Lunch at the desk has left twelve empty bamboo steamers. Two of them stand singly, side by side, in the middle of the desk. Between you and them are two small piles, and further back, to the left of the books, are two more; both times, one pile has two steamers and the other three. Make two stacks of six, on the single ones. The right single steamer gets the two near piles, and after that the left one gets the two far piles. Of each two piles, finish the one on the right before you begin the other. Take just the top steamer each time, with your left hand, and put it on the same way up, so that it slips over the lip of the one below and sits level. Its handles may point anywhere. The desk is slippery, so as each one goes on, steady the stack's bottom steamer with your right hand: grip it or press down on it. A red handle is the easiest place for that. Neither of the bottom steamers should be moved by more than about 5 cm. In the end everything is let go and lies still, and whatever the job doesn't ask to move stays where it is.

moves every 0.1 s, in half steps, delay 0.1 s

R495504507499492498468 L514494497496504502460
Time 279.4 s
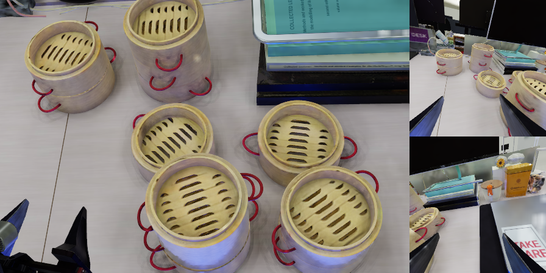C559 R574653311501519598598520495088 L436646313525513596596482477088

R488506512498482496468 L529486495494508505460
R478504519502470495481 L545476491490512507463
R472502525506462495500 L553472490489514510481
R468502527508460494500 L562472490487516511492
R468498529512460492500 L564474489487516511500
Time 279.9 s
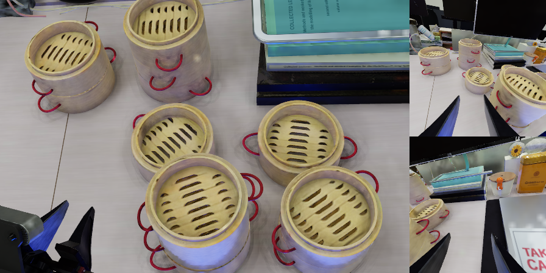C559 R572657315485525596597520510056 L447642311536522591593485467037

R473494522513468494500 L547480492490512507500
R476490523513470494500 L547482492490512507500
R475496526510470493500 L558482492489514510500
R475498526509470491500 L562480490489516510500
R475496526509470491500 L563484492489516510500
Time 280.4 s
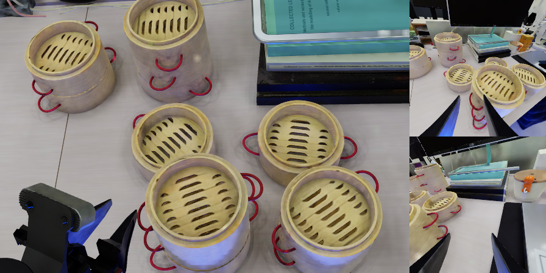C559 R566661321462524589592518535056 L462638308547534582588488454037

R475500526507470492500 L566488490489516510500
R475506526505470493500 L571488490490516512500
R481502516506478495500 L544490494493510508500
R480502514506478495500 L544494494493510508500
R476506519505474496500 L559496489492516511500
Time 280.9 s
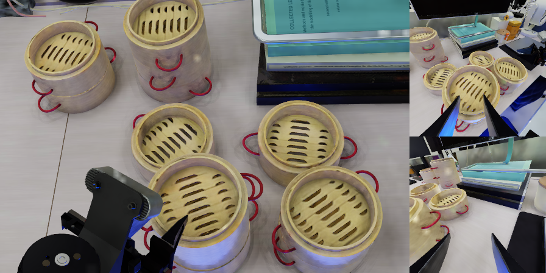C559 R561662326446524581584513552056 L477637305553545572582492444037

R471510523505470496500 L574496488490520512500
R479506512503478496500 L547498491493512508500
R478508511503478496500 L547500491495514507500
R475512517503474496500 L560504491492518511500
R472516520503470496500 L574506488491520513500
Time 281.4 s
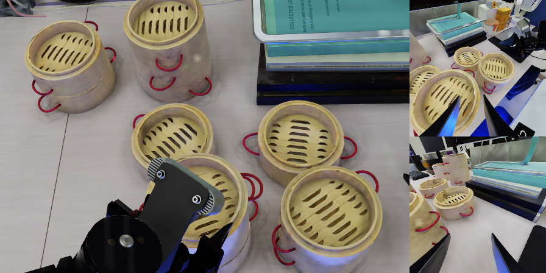C559 R557664332433524570574510567056 L491638303557555561575494434037

R480508510503478496500 L548502490495514509500
R479510508501476497500 L547506491495514509500
R474512515501470497500 L558510492494518514500
R472514516501470497500 L565514488494522514500
R471516514503466496500 L563520487494522514500
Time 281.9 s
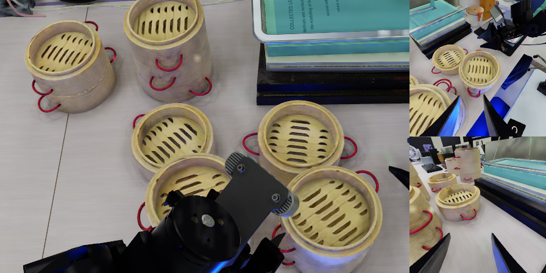C559 R552667337422526557560507580056 L506640301559564549566496425037

R473516513503464496500 L561520488494522514500
R477512507502468499500 L551518491495518513500
R479510502500472500500 L542516491496516511500
R480508501501474502500 L534514492496514511500
R481506498501478502500 L529512495497512508500
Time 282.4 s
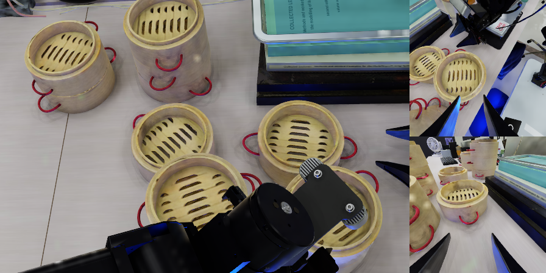C559 R548671342412528538541503591056 L519646298558573536554498416037

R483502497501480502500 L524508495498510505500
R487498495501486502500 L516504497500508504500
R488498495499488503500 L513502496500506504500
R489498496500488504500 L512504497500506504500
R489496496500488504500 L513506498499506503500
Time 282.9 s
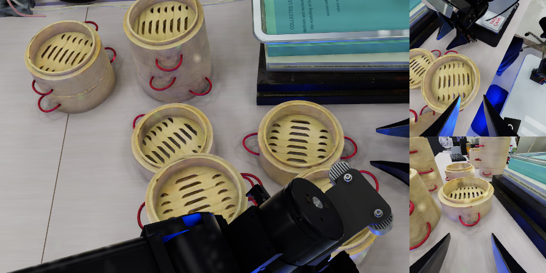C559 R546673343409529529531502595056 L523648298557576532550499413037

R489496496500488504500 L513504498499506503500
R489496496500488504500 L514502497499506503500
R491496495500490504500 L510500497499506503500
R492492493500494504500 L505500497
R492490493500496504500
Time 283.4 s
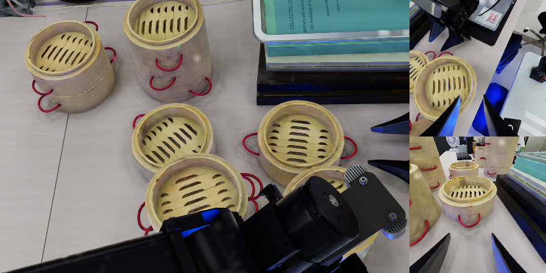C559 R545674344407530523524501597056 L526650297556577529546500411037

R493490495498498505500 L500496500
R495490494498498505500 L500496500
R496490495 L500496500
R496492495 L500496500
R497494499
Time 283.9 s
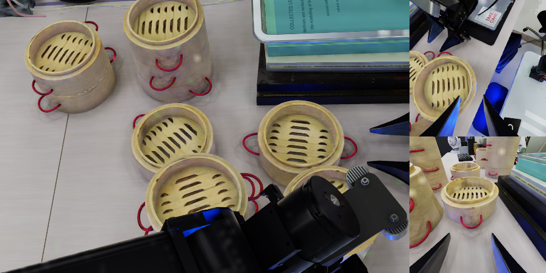C559 R545673343407529522523502597056 L526650297556578529546500411037

hold
hold
hold
R492506502 L512512505
R484514503 L522526509
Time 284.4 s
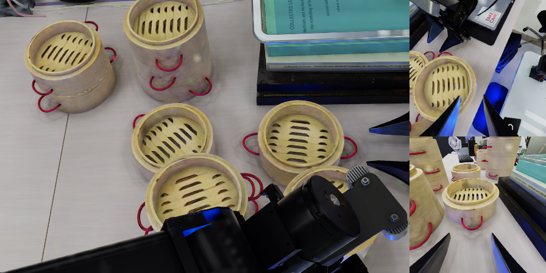C559 R544673343406528521523502597056 L526650297556578529545500411037

R474518506 L532544516
R470518508 L537550517
R469516510 L531536514
R472512511 L523522511
R483512511 L514508506503500496493
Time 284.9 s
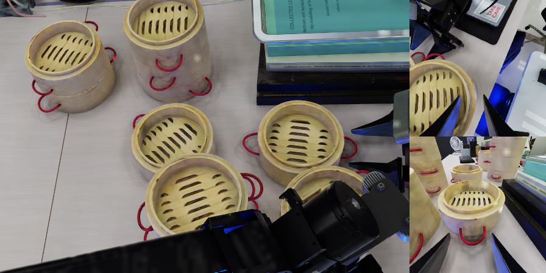C559 R537674344406526520521501598056 L532660300555578528545500411037

R490510507 L506504504502500499493
R498510505 L503502501502500499466
R500512504 L501504502500500500469
R502510504 L501502502500500500483
R502510504 L500502500500498500486
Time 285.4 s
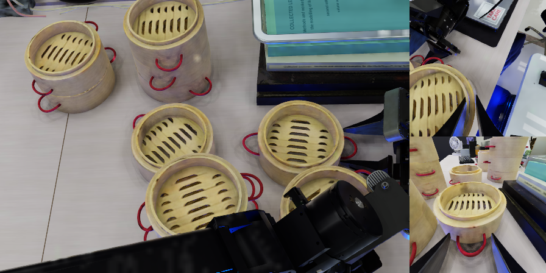C559 R535675345406526521522501598056 L533660300556577529545500411014

R502510504 L500504500500498500486
R504510503 L500504500500500500486
R501508502 L500492500
R501506502 L502480499
R501504502500500500477 L500464500
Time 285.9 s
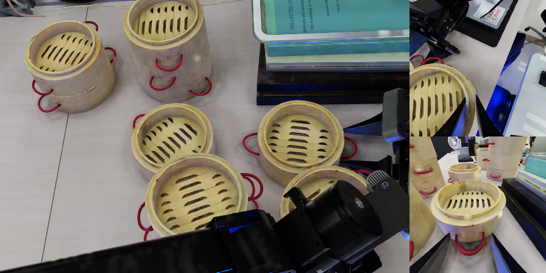C559 R535676345406528521523501597056 L533660300556578528545500411014

R500502500500500500477 L500448500
R500500500500500500488 L497456521
R500498500502500499493 L496466542
R500498500502500499493 L491484564
R500500500500500500493 L489496572502498499490
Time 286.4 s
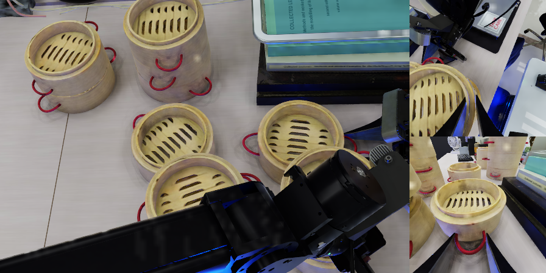C559 R535676345406528521523502597041 L533652306556578528546499411014

L491498551
L494496552502498499490
L497492562502498499490
L493494559
L491496551502494499490
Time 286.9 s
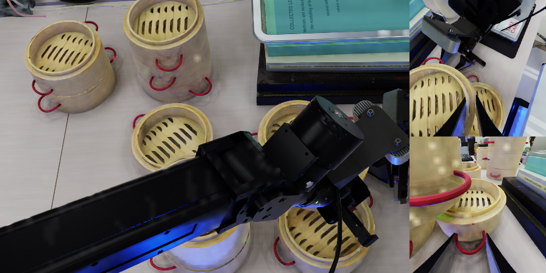C559 R535676345406528521523502597041 L532653318556578529548499412014

L495494540
L500494536502496499490
L497492535
L499492521502496499490
L497494517
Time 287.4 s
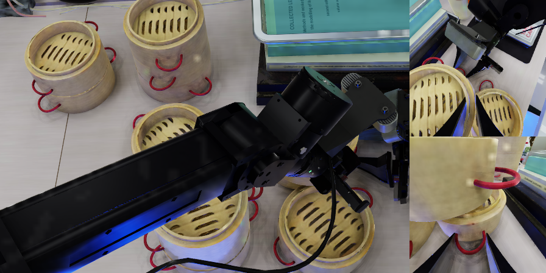C559 R535676345406528521523502597041 L530654329554578532552500414014

L499494516
L499494521502496499490
L499492521
L500492518502496499490
L498494519
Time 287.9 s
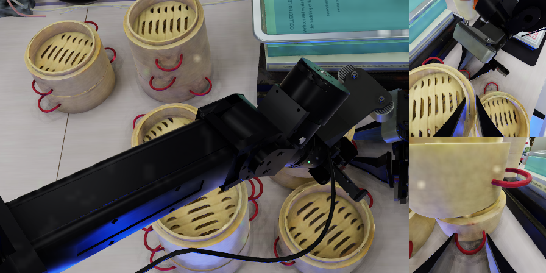C559 R535676345406528521523502597041 L530655333553578533554500416014

L499494512
L498492505
L499490503
L501490502
L501490502
L501490502
L501490502
L501492502
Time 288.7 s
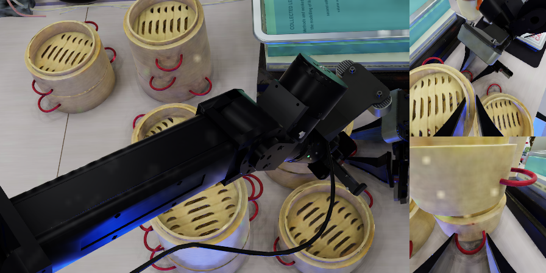C559 R535676345406528521523502597041 L530655334553578534554500416014

L500494500
L500496500
hold
L495504504
L492510511
L492518511
L496520506
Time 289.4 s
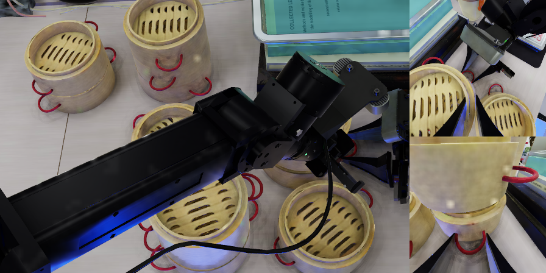C559 R535676345406528521523502597041 L529655336553578535555500416014

L501518502
L504518503
L504522505
L503524505
L502522504
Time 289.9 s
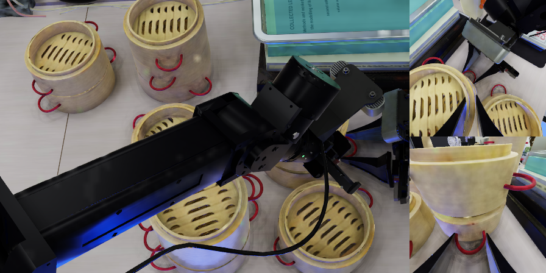C559 R535676345406528521523502597041 L529658336553577535555500416014

L501516502
L501512502
L501512502
L500512500
L500510500
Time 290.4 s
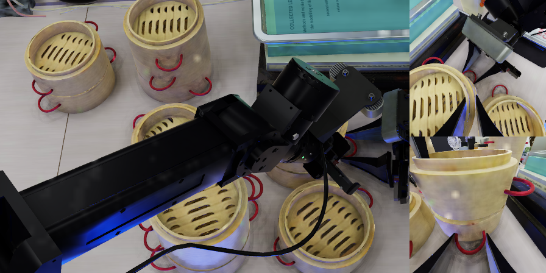C559 R535676345406528521523502597041 L529659337553577535555500416014

L500508500
L501504502
hold
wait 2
L500498500500500500523
L500494500500500500523
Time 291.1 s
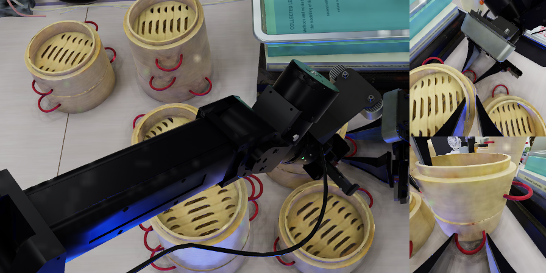C559 R535676345406528521523502597041 L529660337553577535554500416016

L500490500500500500518
L499488498
L492476493
L488464490
L480450485
